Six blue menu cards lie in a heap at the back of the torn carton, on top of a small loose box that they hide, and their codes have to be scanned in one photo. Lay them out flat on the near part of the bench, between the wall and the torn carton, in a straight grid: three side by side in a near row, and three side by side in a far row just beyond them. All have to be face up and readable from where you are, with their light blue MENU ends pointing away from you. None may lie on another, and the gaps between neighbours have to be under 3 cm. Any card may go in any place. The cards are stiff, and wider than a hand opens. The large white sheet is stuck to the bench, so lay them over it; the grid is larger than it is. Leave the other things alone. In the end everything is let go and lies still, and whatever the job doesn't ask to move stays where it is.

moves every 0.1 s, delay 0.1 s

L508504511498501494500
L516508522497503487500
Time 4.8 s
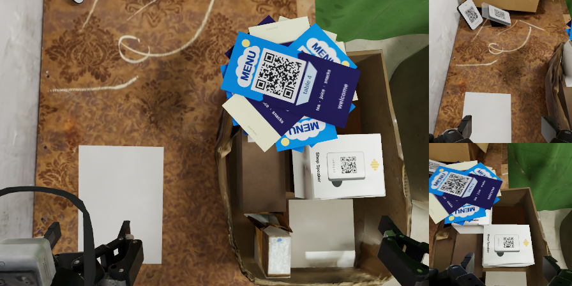C584 R570611235499587548600502497088 L463616233500590544600499502088

L529513540496505478486
L539516554495507470486
L549514565496509464472
L555511572496510460473
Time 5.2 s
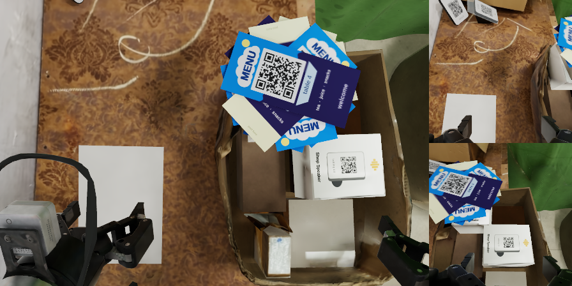C584 R570611235499587548600502497088 L471620243519590539598480498074

L559504574498512457472
L561497574499513456473
L561489570501513455472
L560482567502514455473
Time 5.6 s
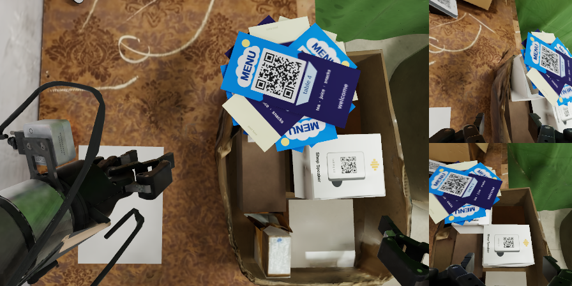C584 R570611235499587548600502497088 L486621260553578533584447489047

L557476562503514455472
L554471559504514454473
L549469557505512454485
L544468556505510454487
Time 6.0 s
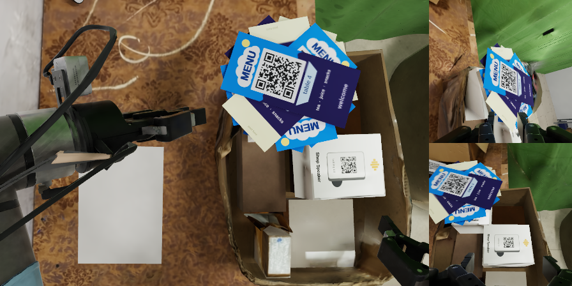C584 R570611235499587548600502497088 L501615274582552525556420480020

L535473559505505454500
L527478562504501453500
L514494565501494458500
L505506561499490463500
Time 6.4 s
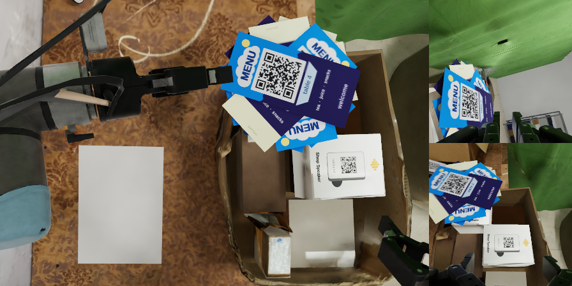C584 R570611235499587548600502497088 L510609287597515521520405476019

L499513552497488473500
L492530547494484480500
L487544544491481486500
L484556536487481491500
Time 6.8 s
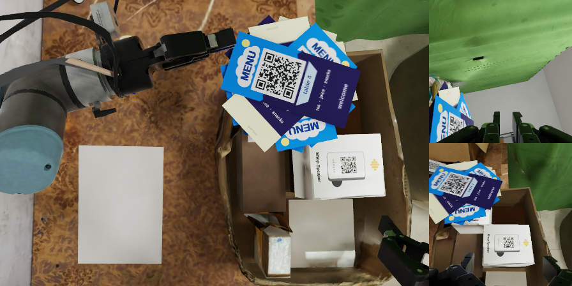C584 R570611235499587548600502497088 L510613300595494531500402481019

L482565529485481495500
L484566520484484499500
L485565512484486501500
L489549507488490502500
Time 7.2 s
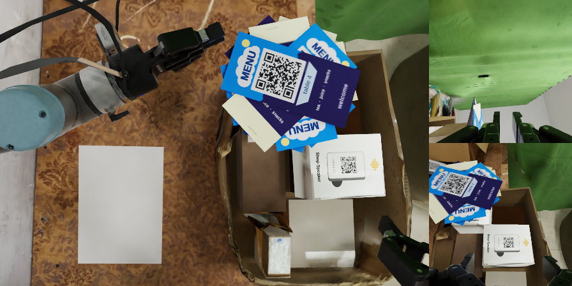C584 R570611235499587548600502497088 L506628307589495546498400493019

L492533503492494501500
L496519501495497501500
L497509501
L499505500
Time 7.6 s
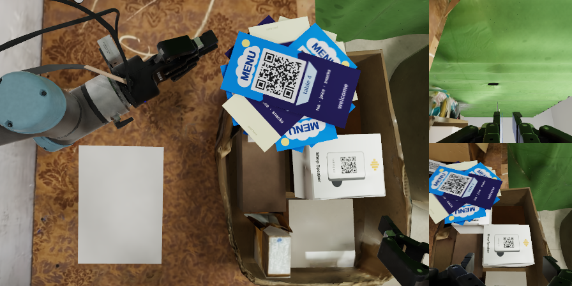C584 R570611235499587548600502497088 L505636307587500550500400500019

L499502501
hold
hold
hold
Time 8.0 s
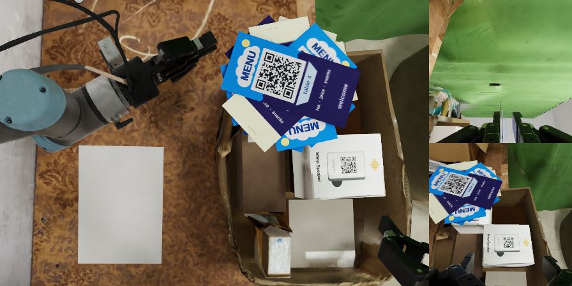C584 R570611235499587548600502497088 L504637308586500550500400501019

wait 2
L511499503
L521498506
L529499511
L532499514
L529500514500500500496
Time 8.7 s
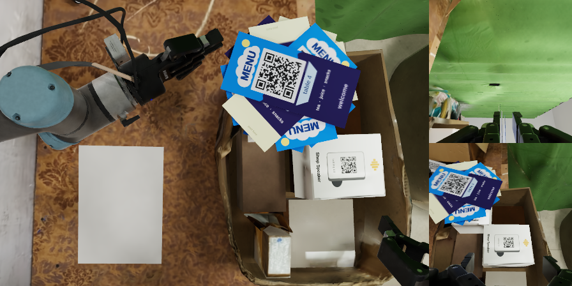C584 R570611235499587548600502497088 L509636309586500550500400500019

L525500513
L519500510500500500493
L514500507
L509500505
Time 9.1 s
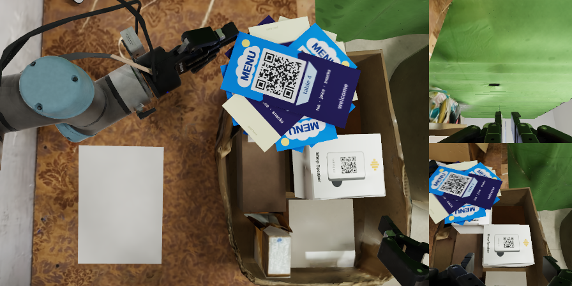C584 R570611235499587548600502497088 L515636312586500550500400500015

L506500503
L504501501500500500488
L503501500500500500488
L502501500500500500488
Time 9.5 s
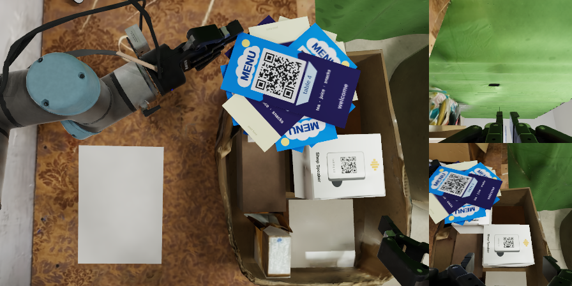C584 R570611235499587548600502497088 L516636313586500550500400500012

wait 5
L499496500
L499492500
L499483500
L499474500
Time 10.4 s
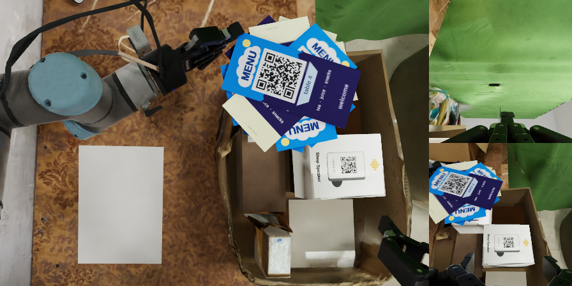C584 R570611235499587548600502497088 L516636313586500550500400501002

L500466487502505500498
L500461474504509500498
L502463450506517501498
L503466431507523502498
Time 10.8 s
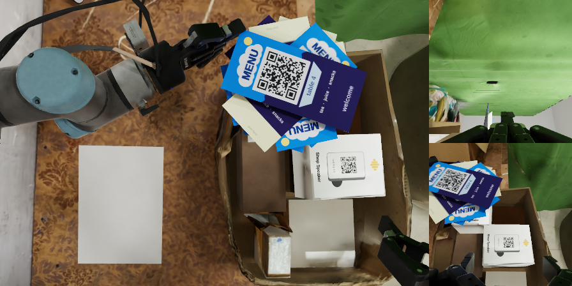C584 R570611235499587548600502497088 L516629309589499546500400499002

L505475412507529504498
L506484399507532505498
L505496391507534507498
L504505387506535508498
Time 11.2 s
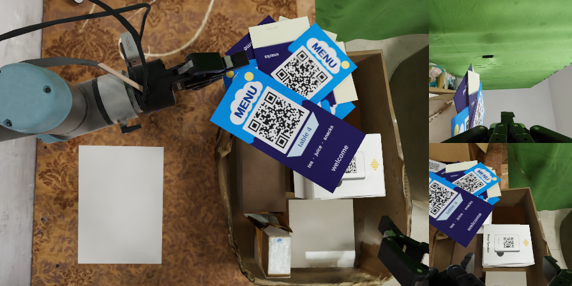C584 R570611235499587548600502497088 L517623288597500523501400493002

L501517387506536508498
L498526388505536509498
L493538392505537509498
L488547397506537510499
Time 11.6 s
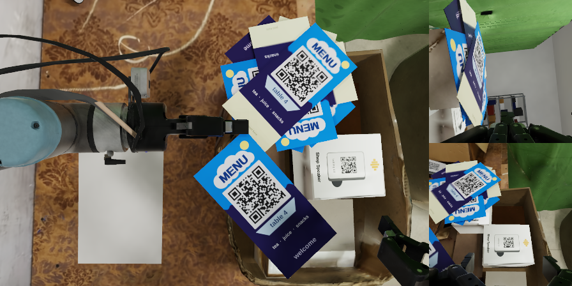C584 R570611235499587548600502497088 L517628261600506493505401487002

L481560407507536509498
L476570415509536509498
L469581430510534507498
L465590443511532506499
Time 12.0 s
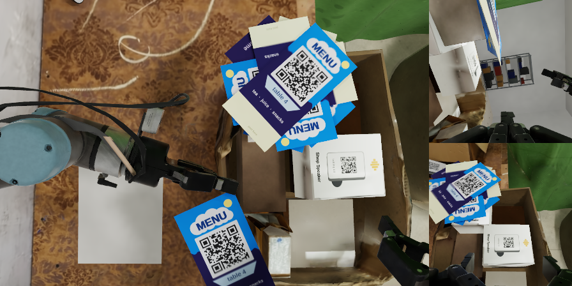C584 R570611235499587548600502497088 L512642239592514465507403479002

L462596458512528505498
L460599469512525504498
L462596479512521502498
L465592486511517501498
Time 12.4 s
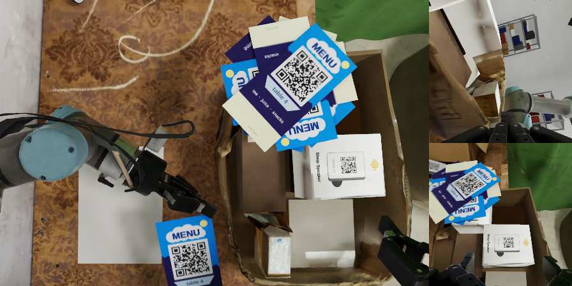C584 R570611235499587548600502497088 L503665229581522446504405468002

L472583491509513501499
L478575494507510500498
L485554497505506500498
L491535498503504500498
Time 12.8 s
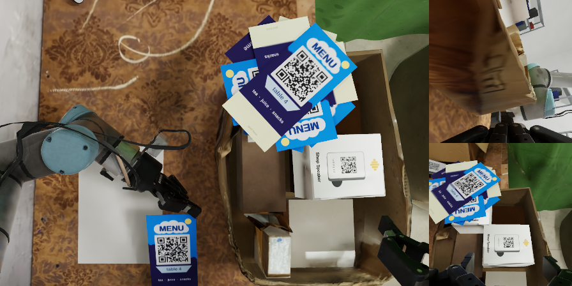C584 R570611235499587548600502497088 L496685228575526439501408461002

L495519499
L497509499
L498504500
L499502500
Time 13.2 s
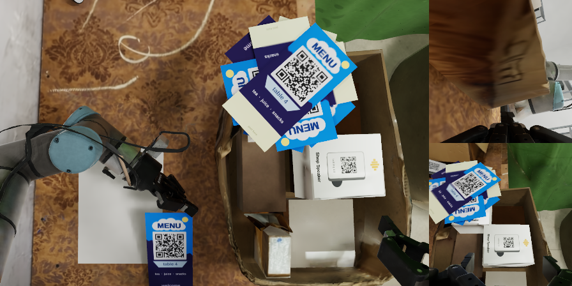C584 R570611235499587548600502497088 L495690227574527438500409460002

hold
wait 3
L497498502
L495498504
L495502504
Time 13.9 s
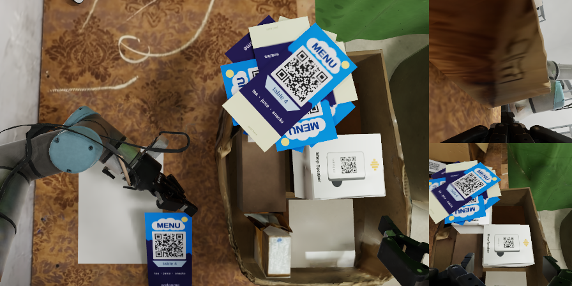C584 R570611235499587548600502497088 L495690228574527438500409459002

L496506503
L497507502
L498506502
L499504501500499500523
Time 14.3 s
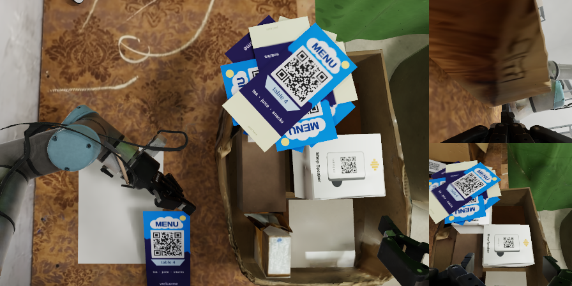C584 R570611235499587548600502497088 L494691228574527438500409460002

L500503501500499500523
L500505502502499500523
L501508502505500500523
L500517505508500500509
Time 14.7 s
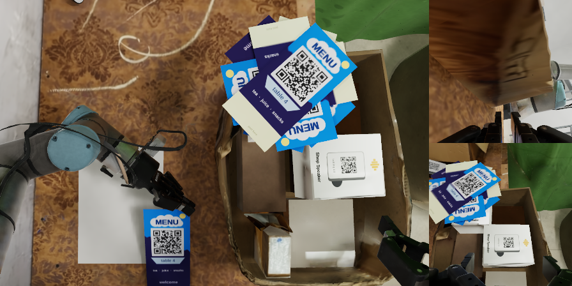C584 R570611235499587548600502497088 L493692229574528439500409459025

L500526507511500501500
L500533508513500501500
L500538508513500501500
L500535507512500501500
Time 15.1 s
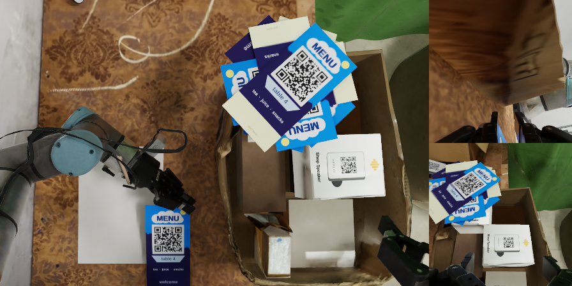C584 R570611235499587548600502497088 L493699230574533442500413450025

L500531505510500500500
L500522508507500500500
L500514510505500500500
L500507514
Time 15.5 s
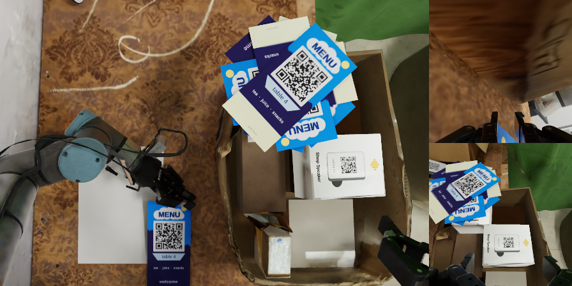C584 R570611235499587548600502497088 L493705232574538445500417444025

L500502518
L501484517502500501500
L502468514503500501500
L505445508506499503500
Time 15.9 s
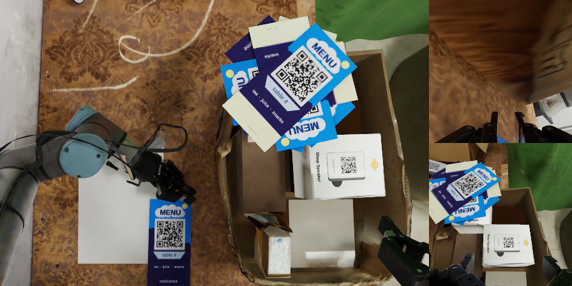C584 R570611235499587548600502497088 L494705235574539445500418443025

L507427505510497504500
L512413497512494504500
L517404490513490504500
L525401481509483500500
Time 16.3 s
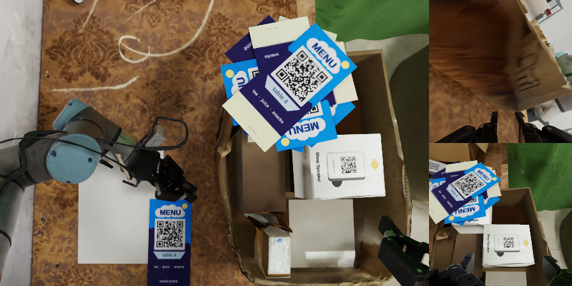C584 R570611235499587548600502497088 L495687236575545451505423436025

L531401475506477496500
L535412478499471489495
L537423483493467484495
L535437495488465480494
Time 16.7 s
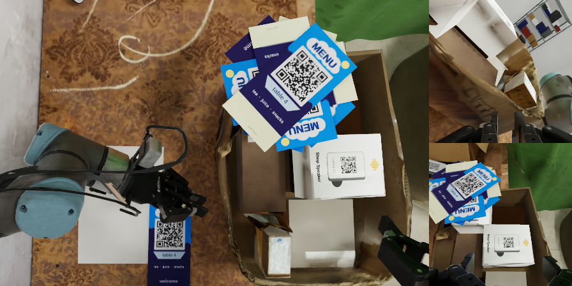C584 R570611235499587548600502497088 L503664231585543469514425435025

L532447505484464478490
L527455517482464476500
L523460526480464476500
L518465535478464476500
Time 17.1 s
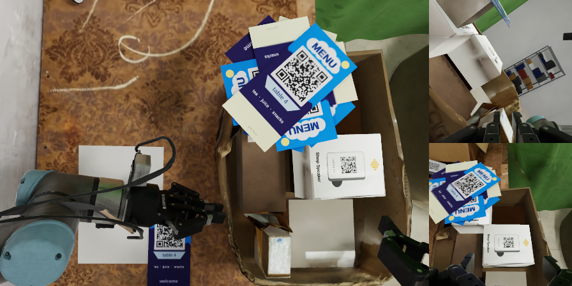C584 R570611235499587548600502497088 L511652232597523492516414451015

L514468541477465477504
L510471547477465478505
L508474550476465479505
L508477550477467482505
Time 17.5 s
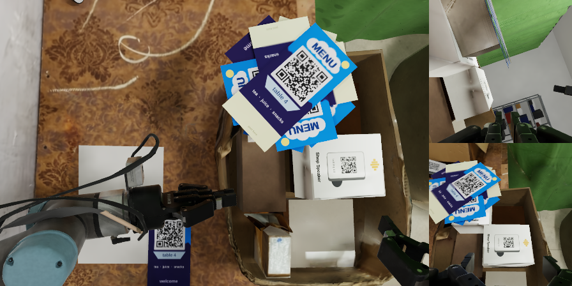C584 R570611235499587548600502497088 L514644243598505518510404473018

L509479548477469484500
L515483543480473488500
L520485539483476491500
L518490528488483495500
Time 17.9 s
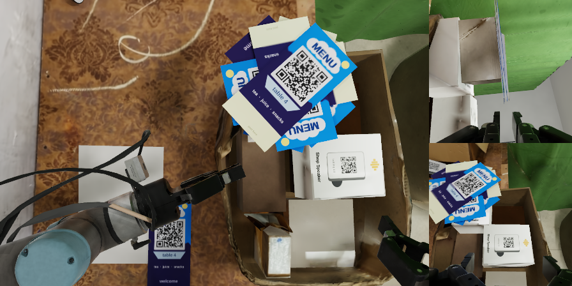C584 R570611235499587548600502497088 L518639254591499542502400493019

L513493518492489497500
L508495509496494499500
L504497504498497499500
L502497502
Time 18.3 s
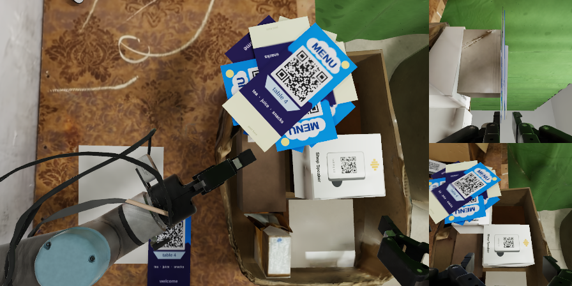C584 R570611235499587548600502497088 L521638258587500550500400500019

L502498501
L501498500
hold
hold
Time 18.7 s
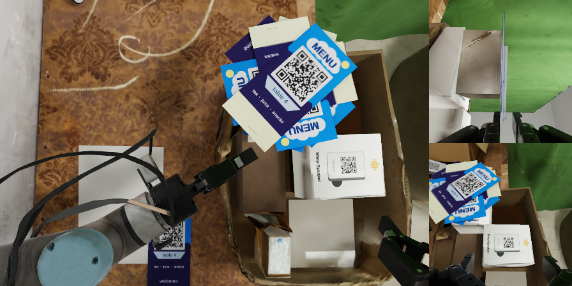C584 R570611235499587548600502497088 L521637258586500551499400501019

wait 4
L505501504
L511501507
L514501510
L516501511
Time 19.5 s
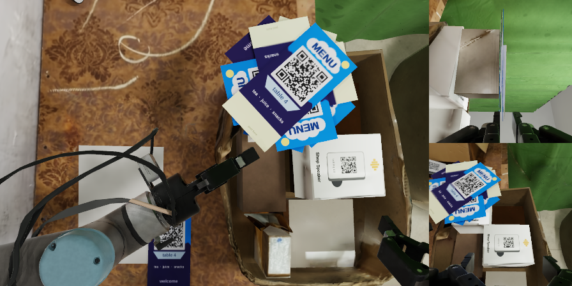C584 R570611235499587548600502497088 L523637259586500551499400500019

L514501509500500500493
L512501507500500500493
L508501505500500500493
L505501503
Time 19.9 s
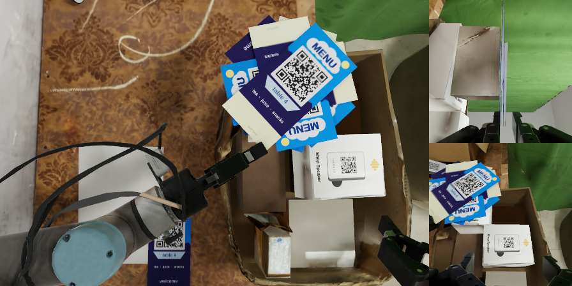C584 R570611235499587548600502497088 L526637261586500550499400500013

L503501502500500500488
L502501502500500500488
L501501501500500500488
hold
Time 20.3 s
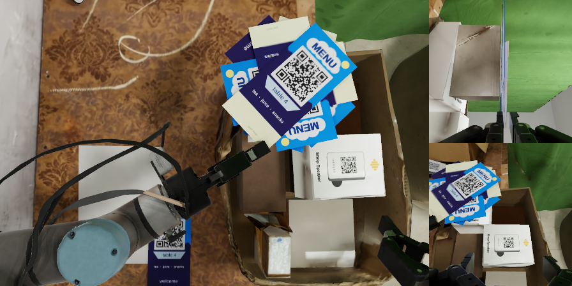C584 R570611235499587548600502497088 L527637261586500550499400500002

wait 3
L499496500
L499492500
L500483500
L500474500
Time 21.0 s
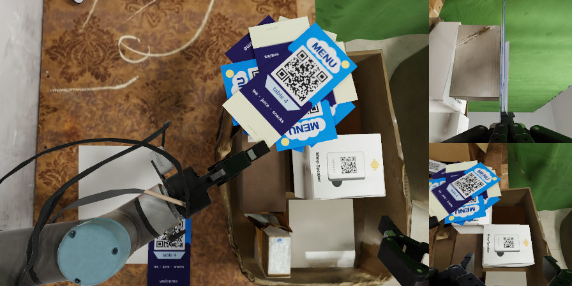C584 R570611235499587548600502497088 L527637261586500550499400500002

L487472508500494500498
L474471515499488500498
L452476525499478501498
L435481531499470501498
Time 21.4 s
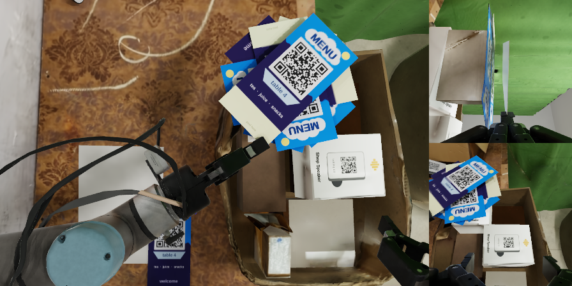C584 R570611235499587548600502497088 L523630264583500556499400501002

L422489529498463501498
L414497524498458501498
L420520506495456501498
L427539490491456501498
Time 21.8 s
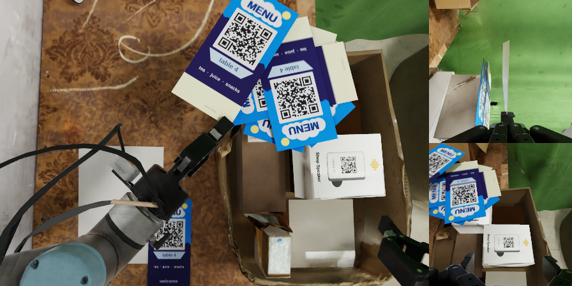C584 R570611235499587548600502497088 L505628272562502579500400502002

L446563474487462502498
L463581462484469502498
L479593454482477502498
L490600450481483502498
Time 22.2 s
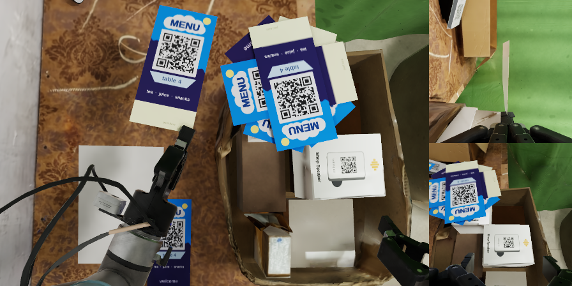C584 R570611235499587548600502497088 L492643266535512593499401513002

L496601448481488502498
L500601448481491502498
L501596450482493502498
L502591452483495502498
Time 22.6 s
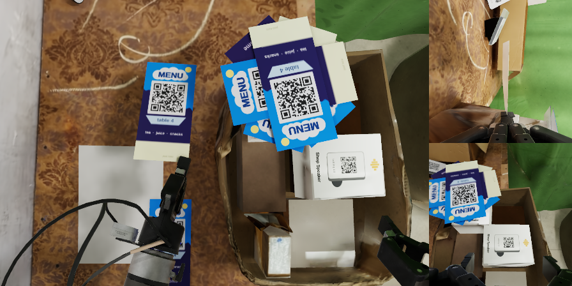C584 R570611235499587548600502497088 L491667255525527593499404528002

L502581459486496502498
L502572465489497501498
L501552475492498501498
L501534484495499500498
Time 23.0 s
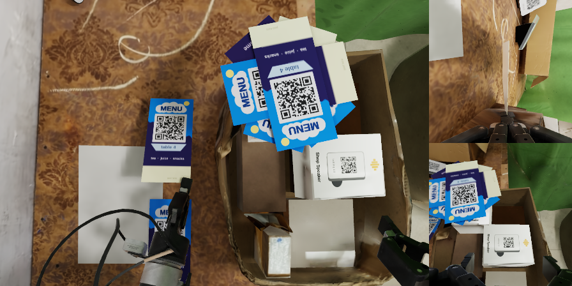C584 R570611235499587548600502497088 L491686245522538590500408539002

L501519490
L500509495
L500504497
L500502498
